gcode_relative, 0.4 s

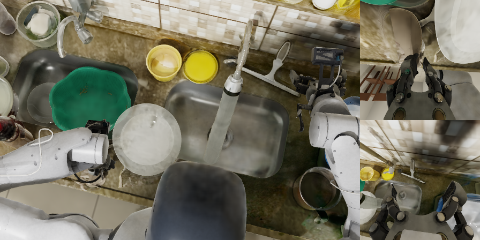R 554 -235 305, 78 14 -61, 17 -99 -1, 121. L 212 289 45, -5 -1 -100, 14 -99 1, 11. Camera 67 11 1407, 25 6 -97, 24 -97 0

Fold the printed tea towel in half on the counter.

T2 G91 G1 X-2.7 Y8.8 Z26.0 A0.0 B0.4 C-2.2 S24.4
